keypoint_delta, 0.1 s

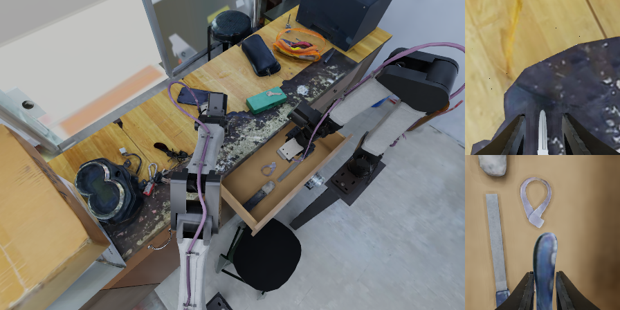R 214 797 426, -33 94 5, -65 -27 71, 16. L -75 733 470, -15 86 48, 95 -1 32, 26. Camera 764, 0 89 45, 100 0 0

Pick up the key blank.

R488552506471490520482487509 L502527492499511480507508484
